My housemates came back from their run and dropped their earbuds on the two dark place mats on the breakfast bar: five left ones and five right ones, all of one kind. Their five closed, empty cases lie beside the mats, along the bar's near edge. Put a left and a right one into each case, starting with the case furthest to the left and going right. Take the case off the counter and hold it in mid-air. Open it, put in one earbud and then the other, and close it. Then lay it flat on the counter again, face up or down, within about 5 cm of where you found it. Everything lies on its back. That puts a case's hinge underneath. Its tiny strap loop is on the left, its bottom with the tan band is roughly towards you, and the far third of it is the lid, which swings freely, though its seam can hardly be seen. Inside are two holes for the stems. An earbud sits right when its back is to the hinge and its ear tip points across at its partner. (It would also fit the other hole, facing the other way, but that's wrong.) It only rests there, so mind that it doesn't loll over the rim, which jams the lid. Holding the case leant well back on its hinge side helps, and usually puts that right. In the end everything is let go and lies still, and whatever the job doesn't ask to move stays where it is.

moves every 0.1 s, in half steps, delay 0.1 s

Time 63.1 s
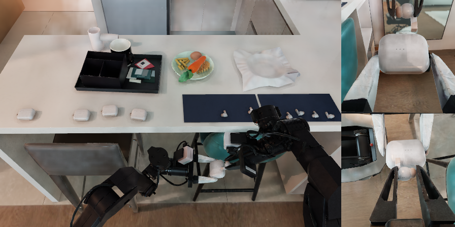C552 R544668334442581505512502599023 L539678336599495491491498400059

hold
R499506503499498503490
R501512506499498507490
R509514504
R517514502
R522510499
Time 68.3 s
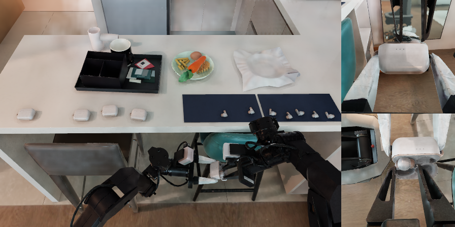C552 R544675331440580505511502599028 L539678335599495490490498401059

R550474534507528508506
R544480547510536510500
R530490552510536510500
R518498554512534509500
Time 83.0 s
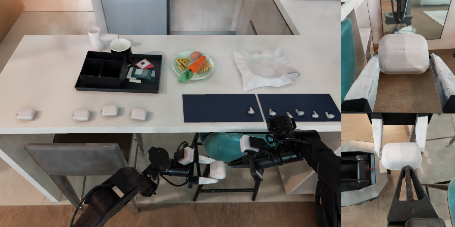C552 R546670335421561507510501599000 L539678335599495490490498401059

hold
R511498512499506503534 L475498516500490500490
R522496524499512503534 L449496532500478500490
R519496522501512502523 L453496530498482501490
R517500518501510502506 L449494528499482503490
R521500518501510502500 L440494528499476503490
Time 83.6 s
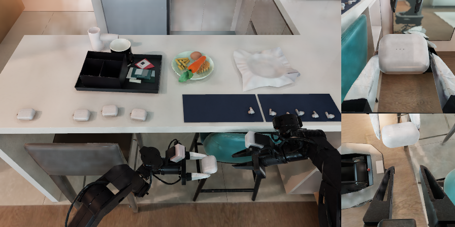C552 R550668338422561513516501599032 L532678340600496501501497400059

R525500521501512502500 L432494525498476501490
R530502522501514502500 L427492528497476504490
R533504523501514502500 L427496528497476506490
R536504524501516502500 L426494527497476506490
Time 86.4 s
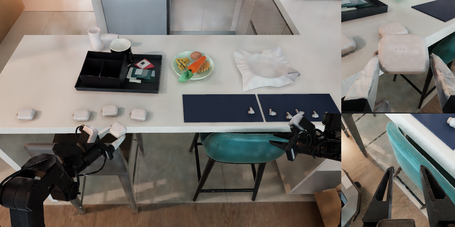C552 R587670362437553556565497576033 L454674372561506579579494439059

R523504513500508500500 L448498517500484500490
R523506513500508500500 L452496517501486502490
R527504517503512501500 L443494522499482503490
R534502520503514501500 L426492527498476501490
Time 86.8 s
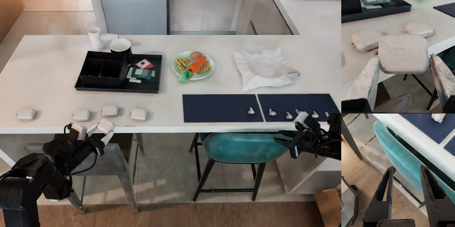C552 R592670365440552561570497571033 L443674376551508586586494449059

R523504513500508500500 L450492516501484502490
R521506514500508500500 L452492517501486502490
R526504518501510502500 L441496521499482503490
R533504519501512502500 L426492527499478503490
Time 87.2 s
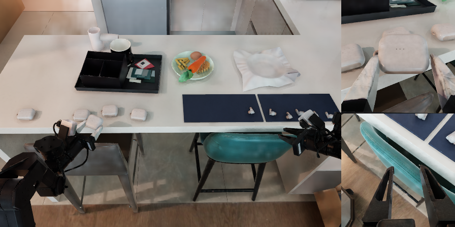C552 R597671368445551566575497566033 L432674380540509591592495461059

R523504513501508502500 L448494517498486501490
R520504512501508502500 L450494518500486500490
R525502516501510502500 L439496522499480503490
R532504517502512499500 L427498526499476503490
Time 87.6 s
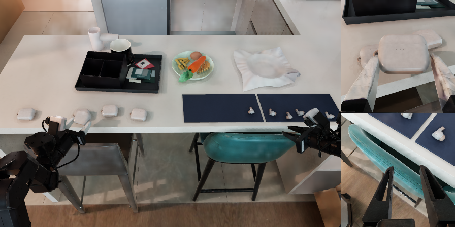C552 R602671370448550569579497561033 L420673384528510595596495472059

R523504513502508499500 L452498517498486501490
R520504512501508502500 L452500517498486501490
R525504516501510502500 L439500522497482504490
R530504518501512502500 L426498527497478504490
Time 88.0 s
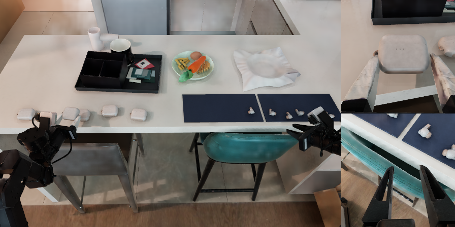C552 R607671373453549573583497556033 L409672388516511598599496485059

R520504512501508502500 L450498516498486501490
R520504512500508500500 L452500517498486501490
R525504516500510500500 L439502522496480502490
R530504518503512501500 L428500527497478504490
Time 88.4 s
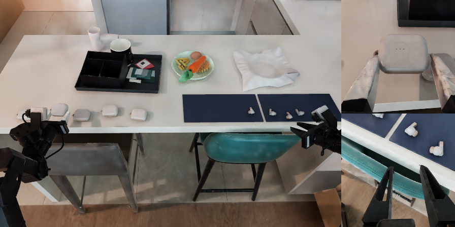C552 R611672376457548576586497550033 L398672392503513599600497497059

R536504521503514501500 L444516526488480502490
R540506524501516502500 L461532525475480500490
R541506526502516504500 L481544519467484497490
R540506524504514503500 L497546515466488496490
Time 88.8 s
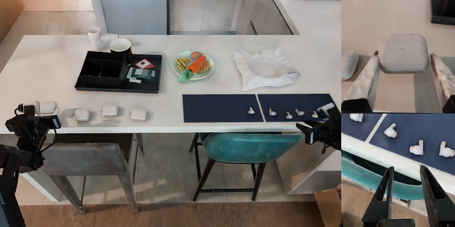C552 R618672380464547581591498541033 L386676397487525596599499513059

R537508523503514501500 L506540511473492496490
R534508525501516502500 L506534506478496498490
R531508524501514502500 L504520503488500499514
R528508523503512501500 L501508502497500499513
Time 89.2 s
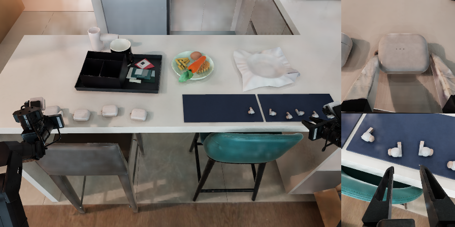C552 R625673384472545585595498532033 L386684398483542589598500519060

R522510524503512501500 L506486485500500500510
R513512525501512502500 L508470468
R504514525501510502500 L522456452499504498507
R499516523501508502500 L533452448499506498507
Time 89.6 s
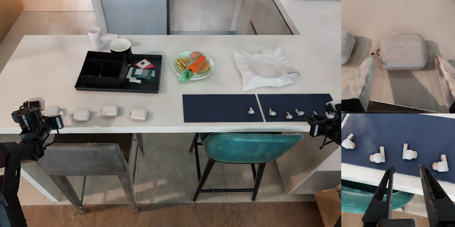C552 R630674388480544588597499523033 L387680395483542589598500519072

R497514515 L529468461
R498512513500506500500 L547488473500510500500
R501510515501508502500 L565502476499512498500
R497508515 L564510479497512499500
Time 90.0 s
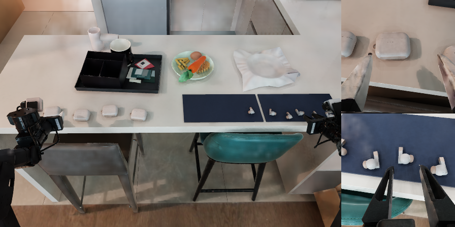C552 R631676392484543589598499518033 L393674388486541590599500515077

R498514513500504500500 L564508484497512499500
R500510513500506500500 L562502485499512498500
R498506513501506502500 L559504484497512499500
R496506509 L536506487498508501500
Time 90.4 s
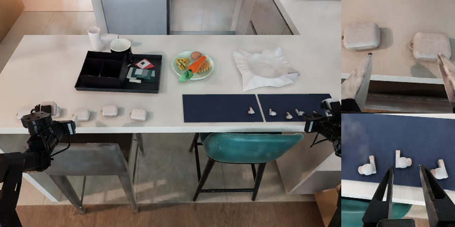C552 R631677394488542590599499514033 L405675386494542590600500507077

R496506505 L528504489498506501500
R496504505 L531506490497506499500
R498504505 L531506490497506499500
R498504505 L528506489499506498500
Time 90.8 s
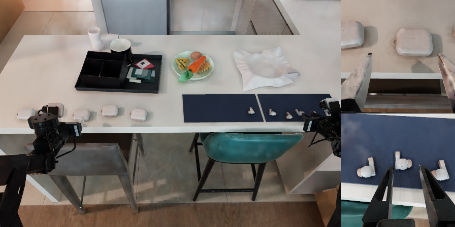C552 R631678395488542590599500513033 L411675385497542591600500503077

R497504504 L520508491
R497502504500502500500 L519506492497504499500
R497504504 L519506492
R495504503 L519504492498504501500
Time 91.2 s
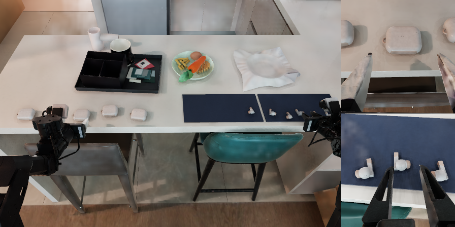C552 R632678395489542590599499512033 L415675384500542591600500500077

R495504503 L519506492
R496504502 L512506493
L506506494
L503506496
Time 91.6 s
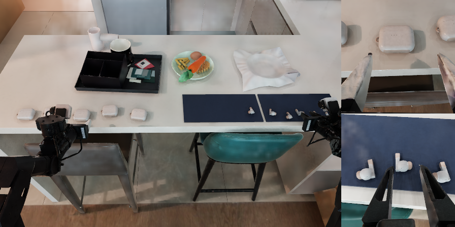C552 R631678396489542590599500512033 L417675383501542591600500499077

L503506496
L502506495
L503506496
L503504496
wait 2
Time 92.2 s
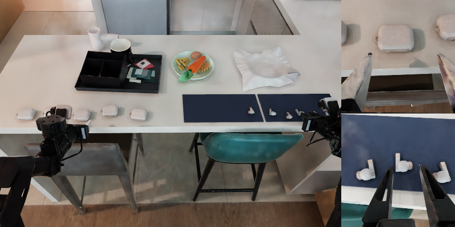C552 R631678396489542590599500512033 L418675383501543590600500499077

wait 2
R499514514500502500500 L490514519
R497526524 L480526534
R494526522 L480526531
R496520514 L486524528
R501512511 L496518530
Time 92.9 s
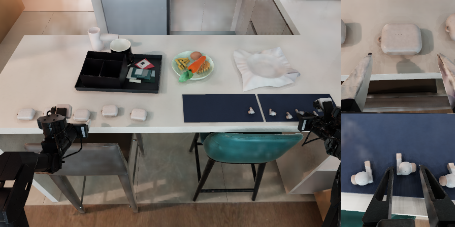C552 R630683399490543590599500511033 L416680387500544590600500500077

R501508511 L496514530
R500508509 L494516523
R499506507 L495512516
R499504503 L496508514
